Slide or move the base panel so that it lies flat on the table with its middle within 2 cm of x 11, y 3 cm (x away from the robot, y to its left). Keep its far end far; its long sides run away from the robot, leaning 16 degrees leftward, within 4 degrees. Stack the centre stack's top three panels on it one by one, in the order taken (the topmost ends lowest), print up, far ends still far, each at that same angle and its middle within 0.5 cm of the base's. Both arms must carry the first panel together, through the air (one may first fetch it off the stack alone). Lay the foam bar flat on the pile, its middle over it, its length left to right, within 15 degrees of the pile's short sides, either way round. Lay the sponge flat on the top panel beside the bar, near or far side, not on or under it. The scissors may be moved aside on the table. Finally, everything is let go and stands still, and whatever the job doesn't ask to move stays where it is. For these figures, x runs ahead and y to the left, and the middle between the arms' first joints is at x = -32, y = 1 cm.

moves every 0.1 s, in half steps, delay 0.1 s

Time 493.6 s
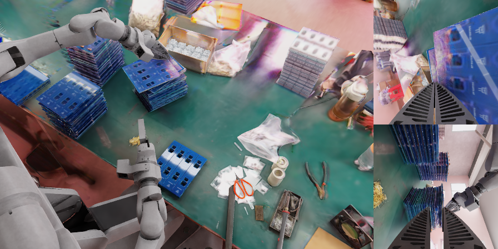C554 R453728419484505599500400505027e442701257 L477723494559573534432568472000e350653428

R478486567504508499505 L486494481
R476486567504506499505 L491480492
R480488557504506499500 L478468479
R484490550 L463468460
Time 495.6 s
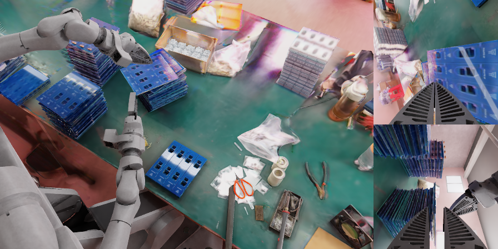C554 R446723443494500600500400500031e432702276 L462711476559574533431567472000e330647420

R493504503
R495502503 L498502502
R498502502 L497502504
hold
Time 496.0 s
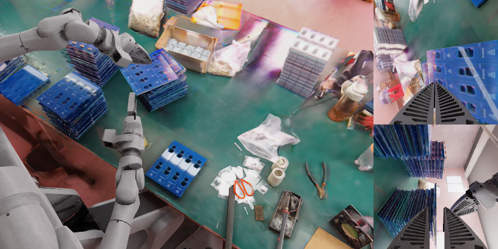C554 R445723443494500600500400500031e432702277 L462711476558574533431567472000e330647420

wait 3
R499500516
R495500532
R495498542502498500500
R497496544
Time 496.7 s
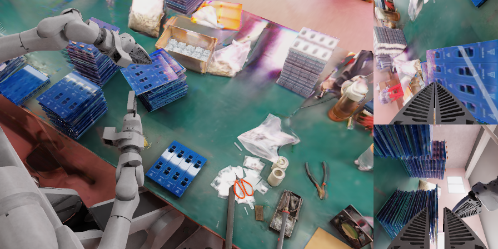C554 R444724448493500600500400500031e432702281 L461711476558574533431567472000e330647420

R502494541
R505492536
R507494528
R505494524
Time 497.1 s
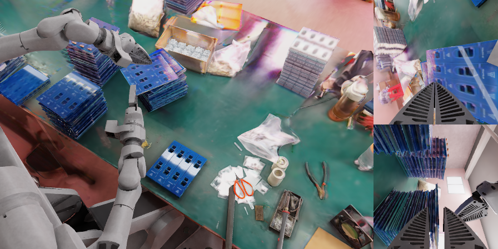C554 R445724455493500600500400500031e434701288 L461711476558574533431567472000e330647420

R503494513
R501496506500498500479
R500500502500498500479
R498502500500500500481
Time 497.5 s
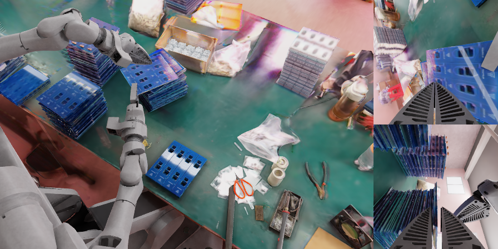C554 R446724457492500600499400500011e435700290 L461711476558574533431567472000e330647420

R498502498500500502489
R498498498500492502490
R498496498500486502490
R504496499500476500490
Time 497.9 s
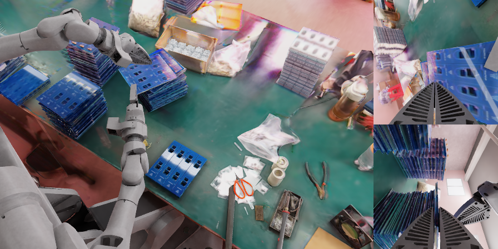C554 R445723457488500599500400500010e439700292 L461711476558574533431567472000e330647420

R504498501500468500490
R508496500500464498490
R510494500500464498490
R508496502500470500491
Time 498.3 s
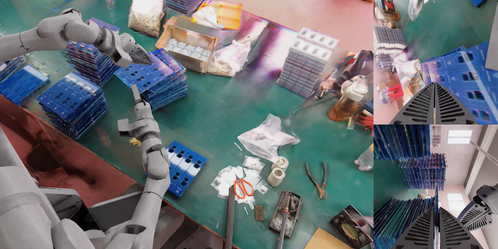C554 R444724456465501594500400500010e453697300 L461711476558574533431567472000e330647420

R509498504500476500491
R505498503500486500517
R505498503500494500517
R498498500500514500514
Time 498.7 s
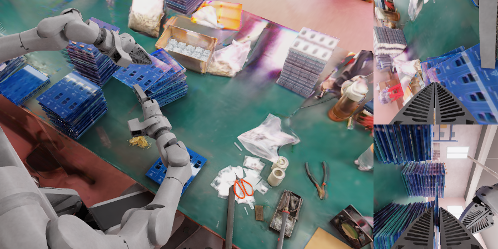C554 R446724457455501589500400500024e459693306 L461711476558574533431567472000e330647420

R496496499500530500500
R494502491501536504500
R494506491501536504500
R495506493500538502500
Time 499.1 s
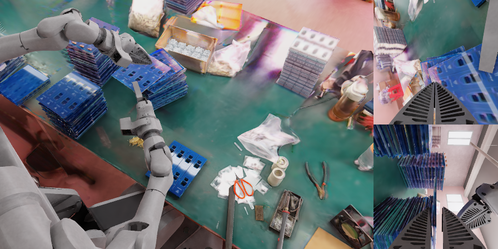C554 R446724457476500597498400500025e447698296 L461711476558574533431567472000e330647420

R495500493499538504500
R493500494501522504500
R493502496501506504500
hold
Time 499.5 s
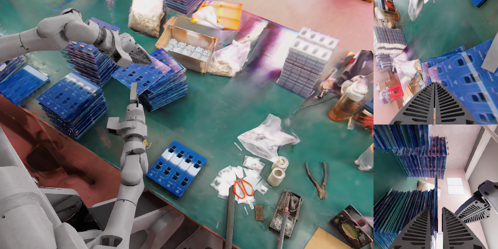C554 R445724457492500600499400500025e435700290 L461711476558574533431567472000e330647420

hold
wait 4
R497500495 L507496526
R494500491 L516492552
R495498493500500500485 L524480570
